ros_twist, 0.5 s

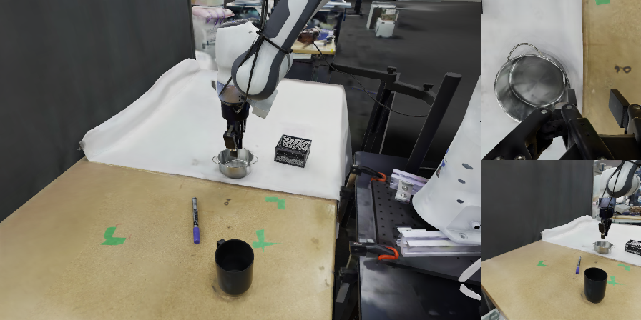R 538 -85 144, -1 -2 -100, 0 100 -2, 39. Camera 324 585 622, 23 -77 -59, -96 -29 0

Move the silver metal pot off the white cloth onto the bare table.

twist: {linear: {x: 0.010, y: -0.010, z: -0.038}, angular: {x: 0.01, y: 0.00, z: 0.01}}
gripper: {position: 0.040}
